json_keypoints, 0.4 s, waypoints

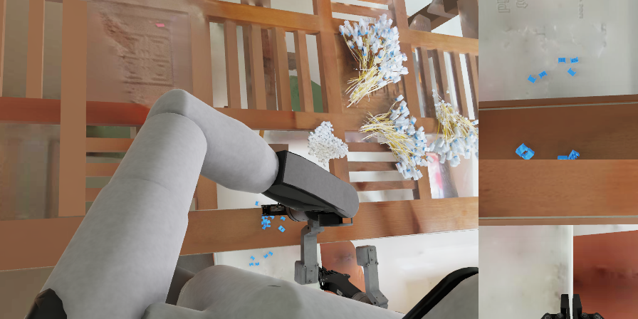R 145 -348 -54, 36 24 -90, 33 -94 -12, 2. L 241 -130 8, 1 1 -100, -34 94 0, 4. Camera 86 239 847, 27 -29 -92, 26 -90 36
{"right": {"points": [101.9, -377.5, 53.9, 141.2, -338.1, -53.0, 148.5, -358.6, -55.6]}, "left": {"points": [239.4, -131.0, 128.5, 236.6, -119.1, 8.5, 244.8, -141.4, 8.5]}}

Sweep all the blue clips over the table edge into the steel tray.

{"right": {"points": [102.1, -377.2, 54.2, 141.6, -338.7, -52.9, 148.3, -357.4, -55.3]}, "left": {"points": [182.9, -151.9, 128.9, 179.7, -140.3, 8.9, 187.6, -162.7, 8.9]}}
